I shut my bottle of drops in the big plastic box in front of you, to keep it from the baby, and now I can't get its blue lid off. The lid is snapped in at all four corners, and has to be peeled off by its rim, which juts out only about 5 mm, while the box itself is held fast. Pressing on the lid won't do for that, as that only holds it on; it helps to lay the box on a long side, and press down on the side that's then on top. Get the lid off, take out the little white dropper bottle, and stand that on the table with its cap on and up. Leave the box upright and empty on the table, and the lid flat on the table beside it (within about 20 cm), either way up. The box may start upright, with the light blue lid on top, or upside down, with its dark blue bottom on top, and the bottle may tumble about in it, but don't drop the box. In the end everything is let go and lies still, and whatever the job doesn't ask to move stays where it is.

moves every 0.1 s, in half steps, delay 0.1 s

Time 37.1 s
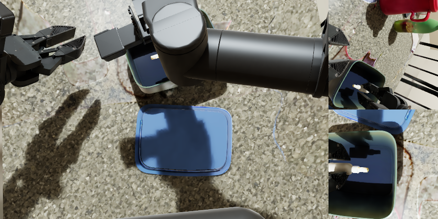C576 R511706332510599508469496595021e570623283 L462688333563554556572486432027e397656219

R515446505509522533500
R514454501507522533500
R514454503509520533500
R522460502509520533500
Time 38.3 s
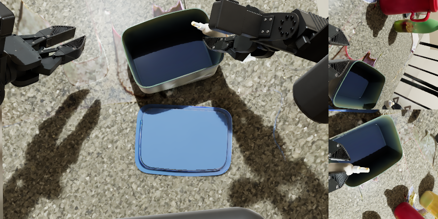C576 R528689336453580538526472592021e608640245 L462688333563554556572486432027e397656219

R555500503509522531500
R555502503507522531500
R559504504507522529500
R549518503509522529500
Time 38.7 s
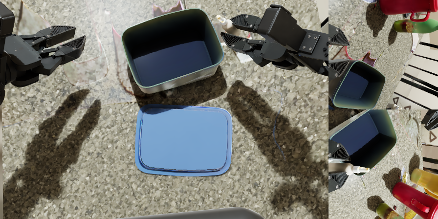C576 R538688337442564551545474585021e612644228 L462688333563554556572486432027e397656219

R538532502509522531500e475540426
R532546497505522534500e461546433
R532548501507522531500
R532546501507522531500
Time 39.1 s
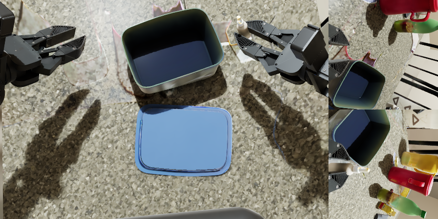C576 R544693338438546564563480575021e608650214 L462688333563554556572486432027e397656219

R530544501507522533500
R530546503507522531500
R530548503507522531500
R524548504507518525500
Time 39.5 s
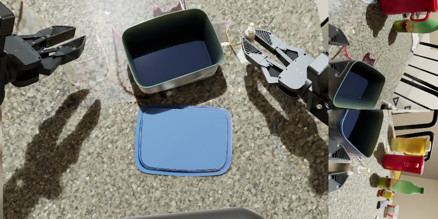C576 R550701339440527575576492564021e598658208 L462688333563554556572486432027e397656219

R516548502504512516500
R509536505503508512500
R505524506503504508500
R500520504
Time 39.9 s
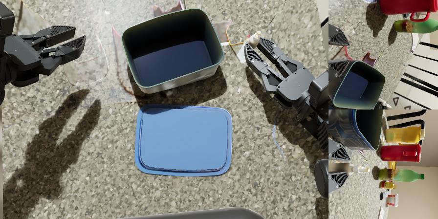C576 R553710339444518581582499557020e589663208 L462688333563554556572486432027e397656219

R500514504
R498514502
R498512502
R498512502
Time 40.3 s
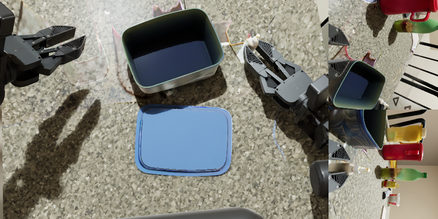C576 R553714339444518581582500557020e587664210 L462688333563554556572486432027e397656219

R498510504
R498510504
R496506502
R496500502
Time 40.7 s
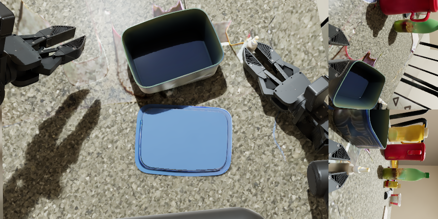C576 R553717339444518581582500557020e586665212 L462688333563554556572486432027e397656219

R498496502
R498496502
R498496502
R498496502
R498496502
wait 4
R500504500
R500506500
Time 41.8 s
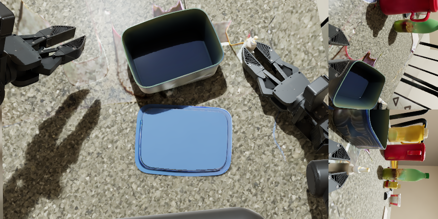C576 R553717339444517581582500557020e585665212 L462688333563554556572486432027e397656219

R502506500500502500530
R500504500500500500530
R502504500500500500523
R502502500500500500509
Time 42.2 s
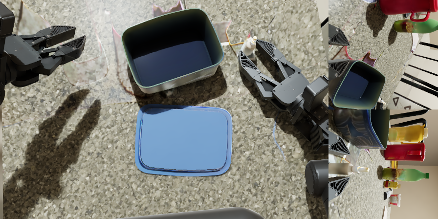C576 R553717339444517581582499557044e585665213 L462688333563554556572486432027e397656219

hold
hold
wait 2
R516496476
R532488455
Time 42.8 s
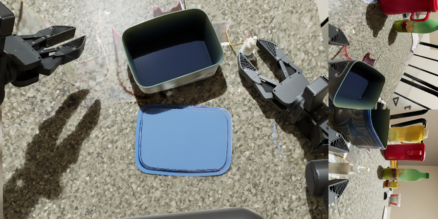C576 R553717339444517581582499557049e586665211 L462688333563554556572486432027e397656219

R542470442
R544452439
R542428442
R539412446
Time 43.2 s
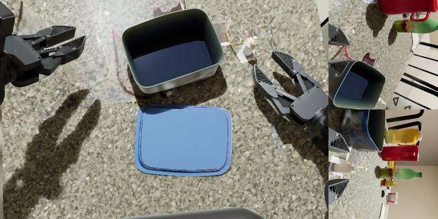C576 R561709328444516581582500557049e592660201 L462688333563554556572486432027e397656219

R521442468
R507484487
R502502496
hold
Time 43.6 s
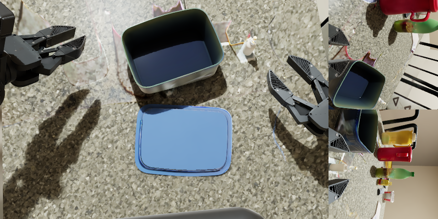C576 R564700323444517581582500557049e598654192 L462688333563554556572486432027e397656219

hold
hold
hold
hold
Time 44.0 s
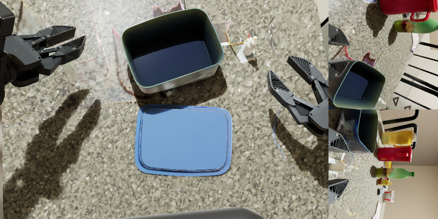C576 R564700323444517581582499557049e598654192 L462688333563554556572486432027e397656219

hold
hold
hold
hold
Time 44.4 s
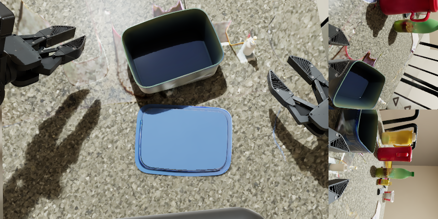C576 R564700323444517581582499557049e598654192 L462688333563554556572486432027e397656219

hold
hold
hold
hold
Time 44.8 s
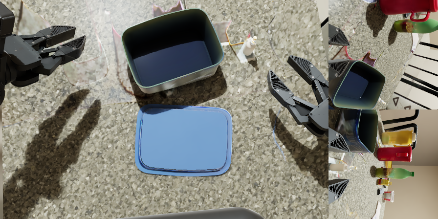C576 R564700323444517581582499557049e598654192 L462688333563554556572486432027e397656219

done
